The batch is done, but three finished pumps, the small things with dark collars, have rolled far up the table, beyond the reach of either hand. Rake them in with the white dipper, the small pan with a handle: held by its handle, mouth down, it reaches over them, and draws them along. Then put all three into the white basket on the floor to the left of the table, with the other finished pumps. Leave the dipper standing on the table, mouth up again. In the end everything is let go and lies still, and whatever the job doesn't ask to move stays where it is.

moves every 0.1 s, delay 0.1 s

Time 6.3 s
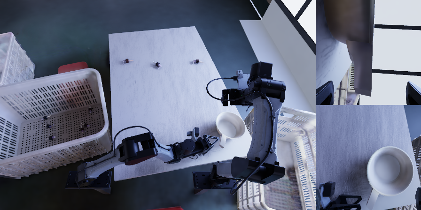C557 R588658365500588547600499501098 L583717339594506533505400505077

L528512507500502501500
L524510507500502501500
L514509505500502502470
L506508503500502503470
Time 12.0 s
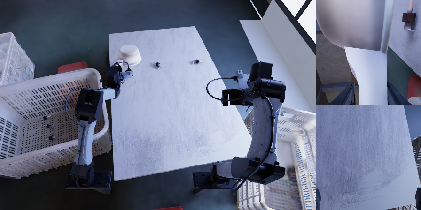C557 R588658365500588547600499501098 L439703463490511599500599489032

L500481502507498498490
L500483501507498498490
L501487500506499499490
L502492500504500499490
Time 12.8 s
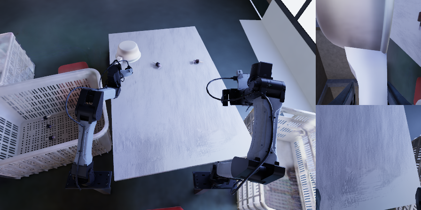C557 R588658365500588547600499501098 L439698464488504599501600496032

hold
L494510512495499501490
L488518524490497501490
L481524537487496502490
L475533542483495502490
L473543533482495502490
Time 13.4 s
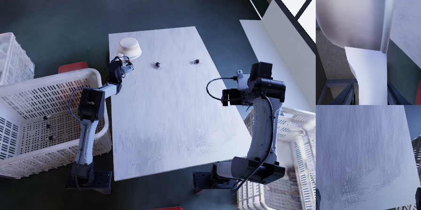C557 R588658365500588547600499501098 L439697473487505599501600495032

L475552522482496502490
L484559508483497502490
L492559503487499501490
L495552498491500500490
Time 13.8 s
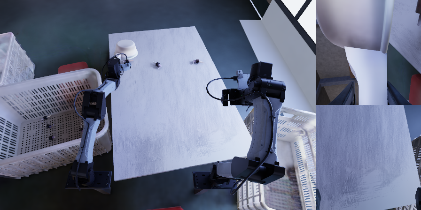C557 R588658365500588547600499501098 L433708481483515597499599485032

L496543496494500499490
L497525484497501497490
L498514472499502494490
L498506462499504494490
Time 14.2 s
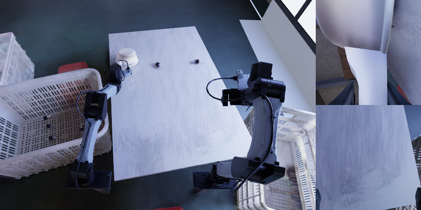C557 R588658365500588547600499501098 L432721478483520596501598480032

L500497458497505495490
L503495451497507497490
L504495444498508497490
L505496436498509498490
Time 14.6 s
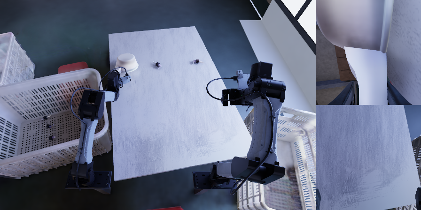C557 R588658365500588547600499501098 L432723464487521597505598479032

L505496433498509498490
L507496430497510498490
L509497429497510498490
L511497428497511497490
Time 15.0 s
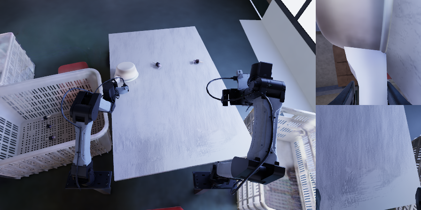C557 R588658365500588547600499501098 L433723442494523597505597477032

L513498428497511497490
L513499427496511497490
L512499427496511497490
L512500429495510497490
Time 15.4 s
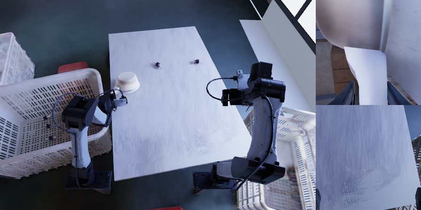C557 R588658365500588547600499501098 L435722420502525597505597475032

L511500431495510497490
L510500442495509498490
L508499450495508498490
L506498461495506498490
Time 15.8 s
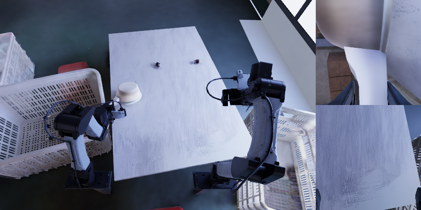C557 R588658365500588547600499501098 L438721398511529595505595471032

L505497466496505498490
L504498477497504499490
L503502484497503499490
L502505489496502499490
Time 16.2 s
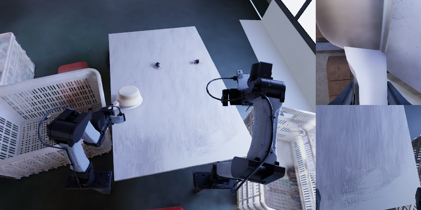C557 R588658365500588547600499501098 L439719393514529595505595471032

L502506490496502499490
L502506490496502499490
L502505490496502499490
L502504492497502500490
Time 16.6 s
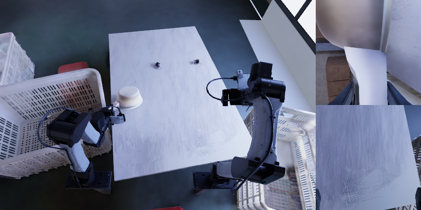C557 R588658365500588547600499501098 L439719392514530594505595469032

L502503495
L501503497
L500502499
hold
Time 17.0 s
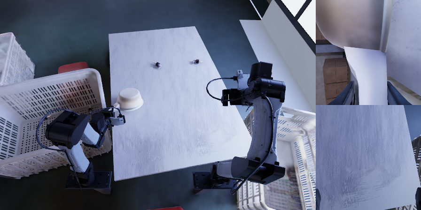C557 R588658365500588547600499501098 L440720390516532594505594467032

hold
hold
L499491500498500502490
L498483500495500504490
L499461504497500505490
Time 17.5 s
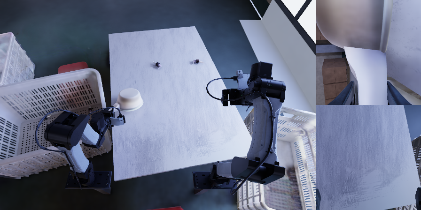C557 R588658365500588547600499501098 L440719389516533593504594466032

L500446510500500505490
L506453513500499496490
L511469513499499487490
L525499515493498469490
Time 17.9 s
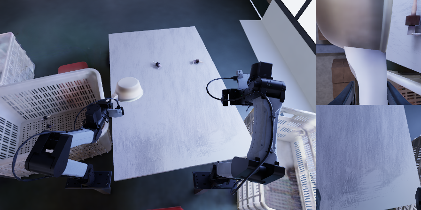C557 R588658365500588547600499501098 L441698393517525595506596474032

L536514517490498454490
L547518522487498442490
L551509526488496435490
L552496529488494431490
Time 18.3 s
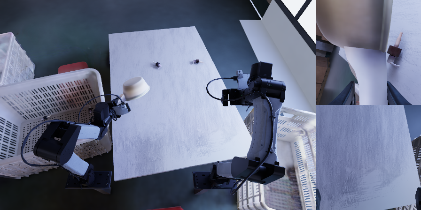C557 R588658365500588547600499501098 L452707396526532591542581460032

L554489531487493429490
L553487530484494429490
L553488528481494430490
L552489527478495431490
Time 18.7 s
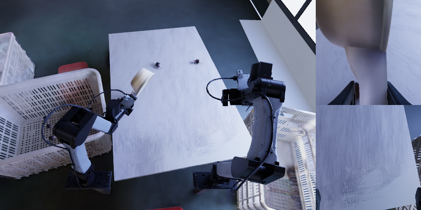C557 R588658365500588547600499501098 L469710404539526588583531454032

L553490526475496432490
L552492525473497433490
L552493525470497434490
L551495524468498436490
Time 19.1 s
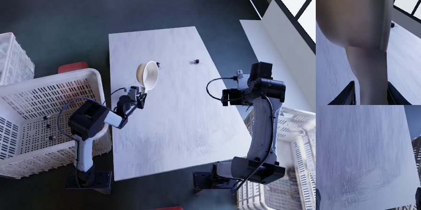C557 R588658365500588547600499501098 L486709412550519585583463459032

L552495524467499437490
L550499524466500441490
L549504523466502443490
L542516519469502452490
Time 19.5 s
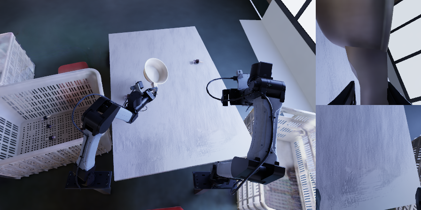C557 R588658365500588547600499501098 L503707419558510581543412480032

L535526516473502460490
L523531511481501473490
L514529509489500483490
L506521506496500490490
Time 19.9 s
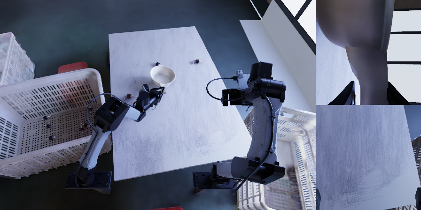C557 R588658365500588547600499501098 L514716423563509577507400506032

L503514506502499495490
L501510504503499497535
L500509504503499499535
L500508503502499500530
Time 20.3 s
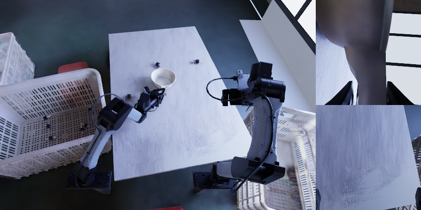C557 R588658365500588547600499501098 L515719424563506577500400508050

L500509503
L500513502
L499515502
L499514502499499503500
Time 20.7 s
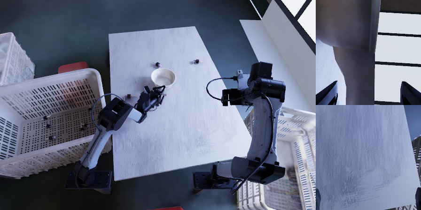C557 R588658365500588547600499501098 L516718425563504577498400506065

L499511501
L499504502
L499501502
L499502501
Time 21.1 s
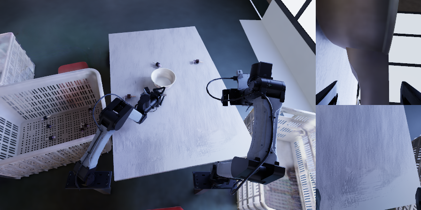C557 R588658365500588547600499501098 L516721425563505577500400506065

L499503500
L499503500
L499503500
L499503500
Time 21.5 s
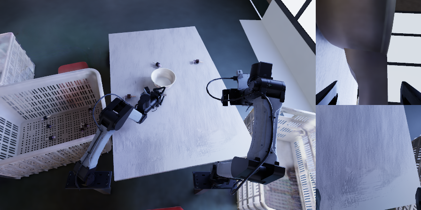C557 R588658365500588547600499501098 L516721425563505577500400506065

hold
hold
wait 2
L491493489501500499500
L482485478502500498500
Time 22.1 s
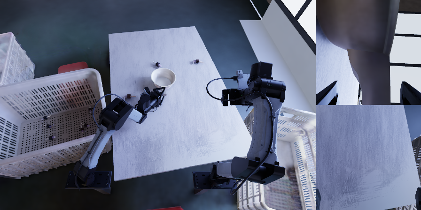C557 R588658365500588547600499501098 L516721425563506577501400507065

L469484463501500499500
L462481457500500500500
L457483460491499506500
L454483469482497511500
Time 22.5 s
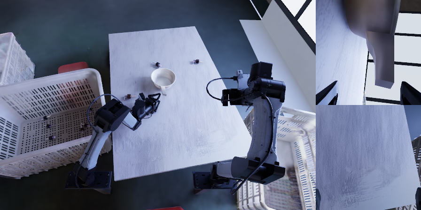C557 R588658365500588547600499501098 L505724410562515577506401514065

L448466481472494520500
L444453488464492528500
L447455492469499536500
L450471494473506543500
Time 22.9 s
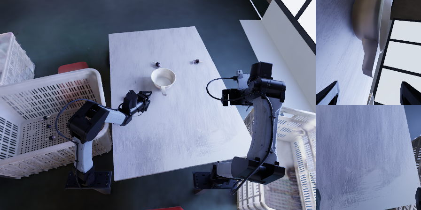C557 R588658365500588547600499501098 L492704409553538576520408532065

L451503492482520553500
L453520490491533559500
L457528488497546557500
L465534488500554554500
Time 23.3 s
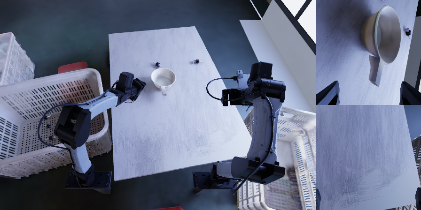C557 R588658365500588547600499501098 L481699413541563565560427533065

L469537489501560549500
L470532490502564544500
L471524492504567538500
L472519494504570532500
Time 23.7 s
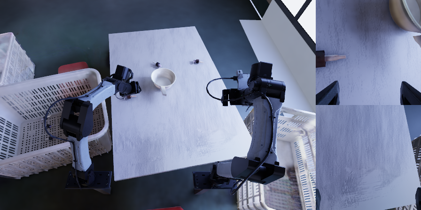C557 R588658365500588547600499501098 L470709415535583543594470481065

L473518494504572526500
L473519493503573522500
L474518492503569516500
L476517491502564511500
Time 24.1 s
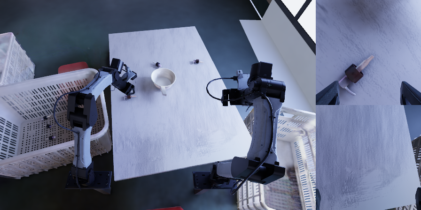C557 R588658365500589547600499501098 L462713419534590527572494430065

L483511491500549505500
L488507493499536501500
L496502489497522499500
L500499487497513498500
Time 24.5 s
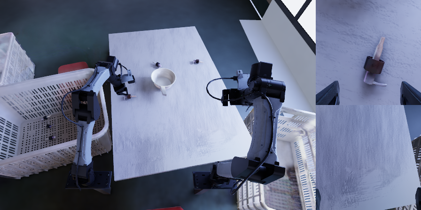C557 R588658365500589547600499501098 L455717422535592515533503406065

L502498486496506497500
L502498488495503496500
L503498489495501496500
L503498489495501496500
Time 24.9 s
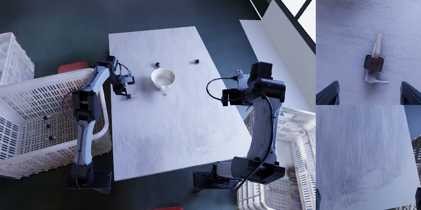C557 R588658365500589547600499501098 L455718421536593513525503403065

L502498492496500497500
L500498495498500498500
L499498497
L499498499
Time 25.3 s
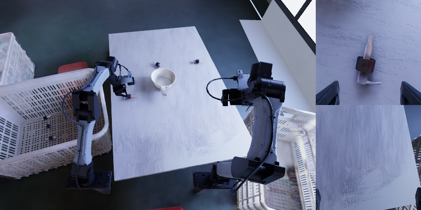C557 R588658365500589547600499501098 L456718419538592509525499403065

L499498500
L500497500
L500497500
L500497500
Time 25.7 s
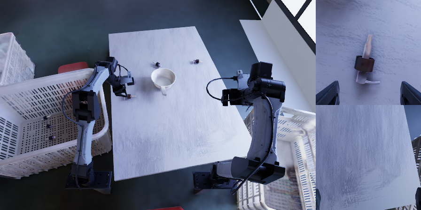C557 R588658365500589547600499501098 L455718418539592508525498403065

L500496502
L500495502
L500495502
L500495502
L500495502
L500496502
L500497502
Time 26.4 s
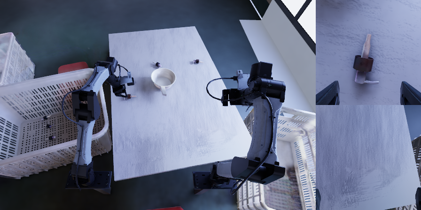C557 R588658365500589547600499501098 L455718418539592508525498403065

hold
hold
hold
L504511506505510500500
L508522511510521501500
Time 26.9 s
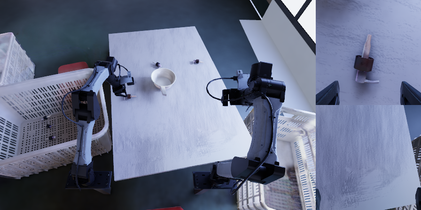C557 R588658365500589547600499501098 L455717418539592509524499403065

L511535512510522501500
L513547510506518501500
L513556504500512501500
L514559497496507501500
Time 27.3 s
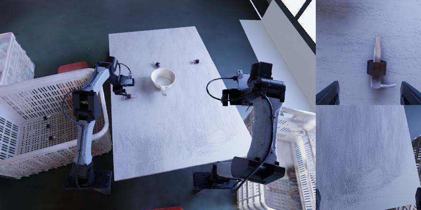C557 R588658365500589547600499501098 L456722423539591513508511401065

L512547494495505500494
L509534495496503500494
L506524498497502500490
L505523496496502500494
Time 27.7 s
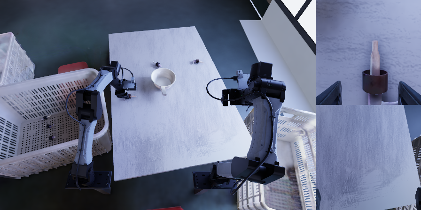C557 R588658365500589547600499501098 L458728423539591512505511401057

L505523495496502500500
L504523495496502500500
L504521495496501500500
L504515495496501500500
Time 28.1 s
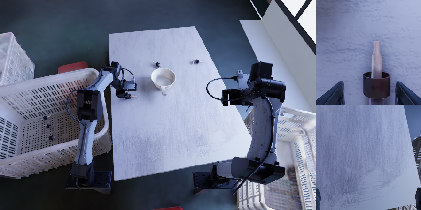C557 R588658365500589547600499501098 L459731423539591511505510401054

L503507496498501500494
L502500498499500499494
L500496500501500499489
L499496500501500499489
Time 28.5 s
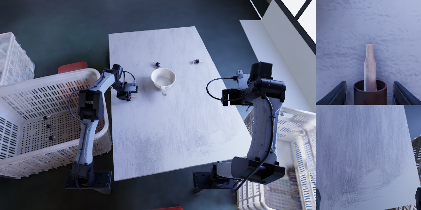C557 R588658365500589547600499501098 L460735421539592508503507400047

L499496501501500500489
L498495501501500500489
L498495501501500501489
L498495502501499501489
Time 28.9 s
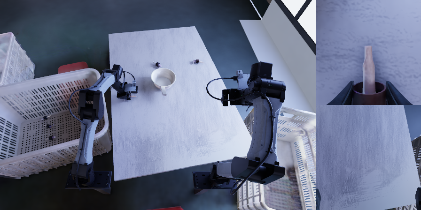C557 R588658365500589547600499501098 L460735421540591507503507400031

L498495502501499501489
L498495502501499501494
L498496502501499501494
L499496502501499501494
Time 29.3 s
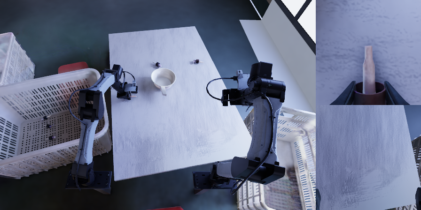C557 R588658365500589547600499501098 L460735421540591507503507400029

L499496501501500501504
L499496502
L498496502
L499496501
L500496501
L501496501
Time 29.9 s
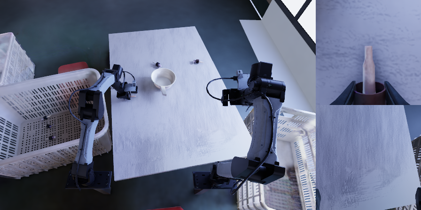C557 R588658365500589547600499501098 L459735421539592508503507400029

L501496501
L501497501
hold
hold
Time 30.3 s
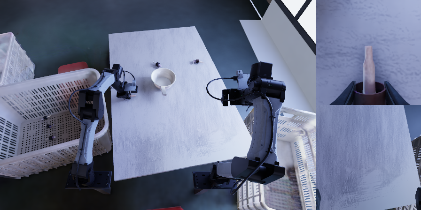C557 R588658365500589547600499501098 L459734422539592508503507400029

hold
L500485497498499499500
L499470494497499500500
L491456494496493501500
L483450492495487501500
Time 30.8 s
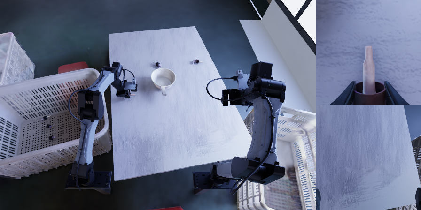C557 R588658365500589547600499501098 L460729422539592508504508400029

L461463484490473503500
L441478480487461505500
L423496474483451507500
L418507473482446507500
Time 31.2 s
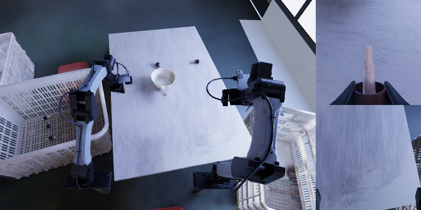C557 R588658365500589547600499501098 L449713418535593512527502404029

L419512474483444507500
L422512475484443507500
L423509477486443507500
L423508476487442508500
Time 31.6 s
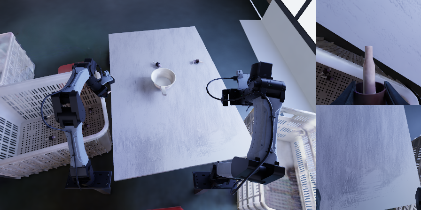C557 R588658365500589547600499501098 L424713408522597511573491433029

L423511476488442508500
L423514475489442508500
L424526477491443507500
L425536478492445507500
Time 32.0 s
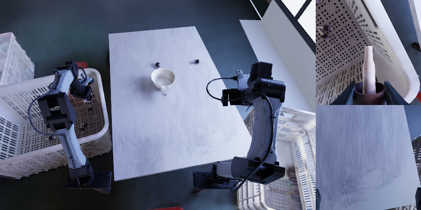C557 R588658365500589547600499501098 L400714400510599510598492484029

R491504512508505505478 L435556482494452507500
R482508525515510509478 L444572488496460507500
R464517536522514518488 L463592493497473505500
R453517545529518525500 L476606498497483503500
